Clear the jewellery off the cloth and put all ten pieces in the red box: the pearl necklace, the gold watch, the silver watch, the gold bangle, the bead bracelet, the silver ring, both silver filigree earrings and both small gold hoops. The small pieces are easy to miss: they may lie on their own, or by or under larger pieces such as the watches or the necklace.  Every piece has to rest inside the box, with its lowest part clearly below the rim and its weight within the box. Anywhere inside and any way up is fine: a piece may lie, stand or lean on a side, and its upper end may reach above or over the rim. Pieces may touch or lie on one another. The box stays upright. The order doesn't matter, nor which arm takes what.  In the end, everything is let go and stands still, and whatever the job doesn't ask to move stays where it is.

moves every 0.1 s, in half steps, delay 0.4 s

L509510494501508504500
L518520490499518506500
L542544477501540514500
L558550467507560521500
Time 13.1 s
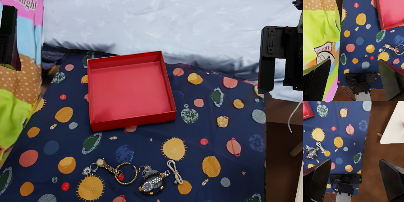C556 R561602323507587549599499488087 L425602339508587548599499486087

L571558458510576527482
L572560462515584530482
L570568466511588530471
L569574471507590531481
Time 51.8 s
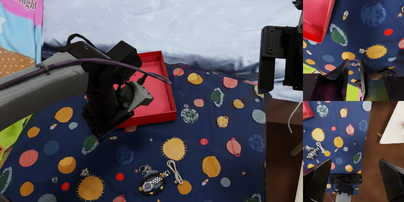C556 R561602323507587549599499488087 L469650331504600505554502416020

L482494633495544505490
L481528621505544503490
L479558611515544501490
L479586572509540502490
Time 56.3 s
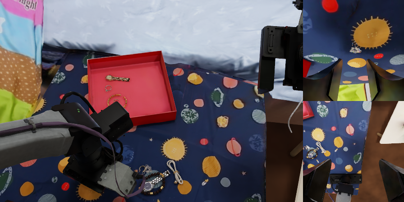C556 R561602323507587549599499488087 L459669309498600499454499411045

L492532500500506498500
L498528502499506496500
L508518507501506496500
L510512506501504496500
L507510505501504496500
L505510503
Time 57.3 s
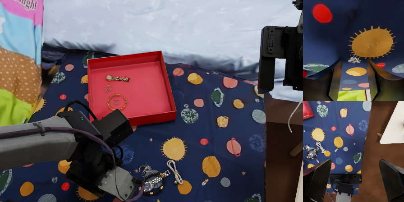C556 R561602323507587549599499488087 L458675308498600499453498412045

L500504500
L500504500
L500504500
L500504500
L500504500
L500504500
L500504500
L500504500
L500504500500504498478
L500504500500504498478
L498502498498502498464
L500498498498504498477
L500498498497504497479
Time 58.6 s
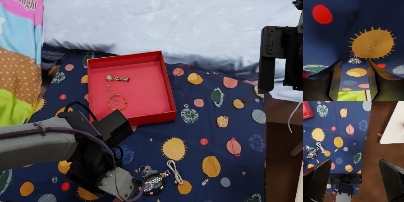C556 R561602323507587549599499488087 L459676308499600500453499412037

L500498498498504498479
L500498498498504498479
hold
L500460498
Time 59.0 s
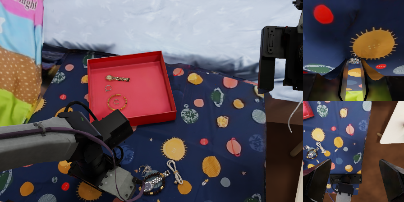C556 R561602323507587549599499488087 L459676308498600500453499412022

L500420498
L503374512497502497490
L505344523499500496490
L504356556
L497382580493498504490
L499426609490498508490
L506460622486500509490
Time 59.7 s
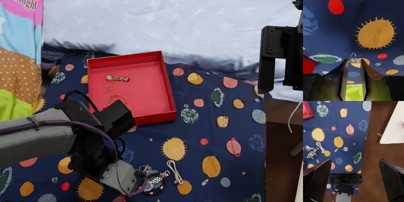C556 R561602323507587549599499488087 L462662313501600502453503412022

L512482628487504507490
L517488633491504504490
L519496635492504502490
L519502635492504502490
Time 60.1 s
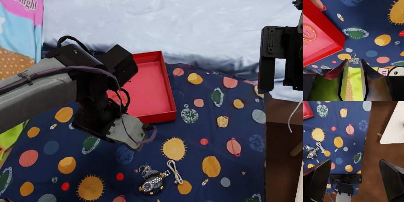C556 R561602323507587549599499488087 L466648332501600503458503410022

L518528631507502496490
L515552626520502489490
L508578592518502490490
L515594587516502490490
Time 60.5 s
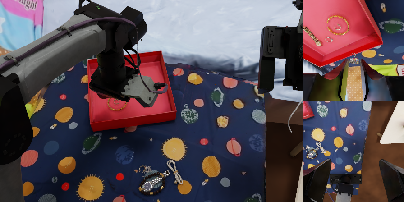C556 R561602323507587549599499488087 L472649359501600503459503409022

R485512495500500502500 L509596559507502496490
R472526492501502506500 L505588540502502498490
R438554481503506514500 L499552525
R413566476506508519500 L498524521
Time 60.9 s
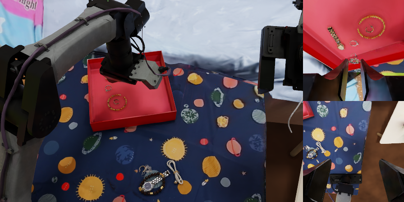C556 R561602323507587549599499488087 L475660373504600509460510409022

R396576474505512523500 L498508519505500497514
R393578480504516526500 L495506513503500497514
R392584485494520528491 L492470510503490497512
R390590485485522526491 L492432508505480495500
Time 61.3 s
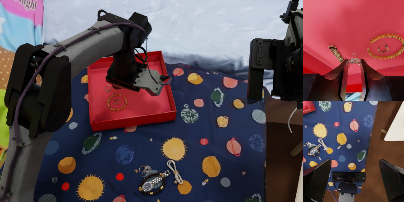C556 R553611318501589545599504490087 L476671376503600508460509409022

R392592483474526520490 L482388502508456488500
R393594478464528514495 L472356492509434484500
R397596479465530508500 L439348462497414488500
R399606477466532503500 L413336437490404490500
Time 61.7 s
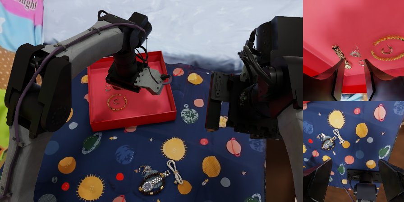C556 R534626312490592538598515488079 L477669377505599510461511408035

R404610474469532497500 L387344414486398493500
R407610477471532490500 L370360391483396496500
R428606487474532485500 L365382378483396496500
R445602492477530480500 L366398374487396495500
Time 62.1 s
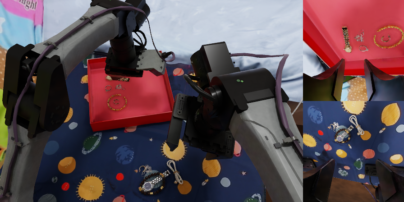C556 R516641306487597520596517479074 L473654378506599513493514401035

R475578497484526483500 L368420373490398494500
R492560500488520484500 L374434382494400493500
R503540497494514489500 L391446397502410491500
R507532496496510491500 L407454412508420492500
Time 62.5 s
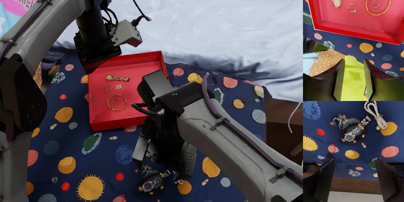C556 R502658303493600504595508469074 L454638365502600509542507410035

R510526492496506491500 L436468434513438493500
R510524490496504491500 L458476458515454495500
R512522487496504491500 L480482482515472495500
R512518487496504491500 L489484496514484497500
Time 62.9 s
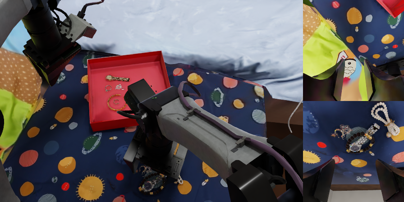C556 R499664304496600502593504462074 L435631349500600506578504438035

R513516487494504491500 L494482501512490497500
R513514487494502491500 L494480501512492497500
R513514487494502491500 L494480499512492497500
R513514487494502491500 L494480499512494497500
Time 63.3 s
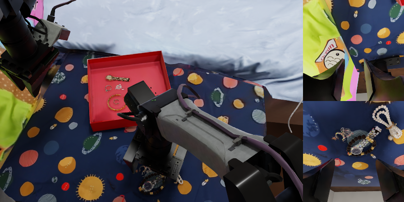C556 R499666304496600502592504461074 L430631343500600507588504452035

R513514487494502491500 L494480499512494497500
R513514487494502491500 L493480497510494498500
R513514487494502491500 L493478497510494498500
R512512487494502491500 L493480497510494498500
